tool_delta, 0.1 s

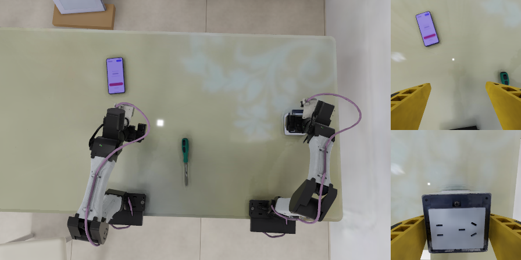R 422 1329 202, 2 95 33, 100 -2 -2, 86. L -251 1240 176, 8 90 43, 98 0 -18, 94. Camera 1422, 0 99 12, 100 0 0

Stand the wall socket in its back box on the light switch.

R493498513502495500484 L500500500500500500501
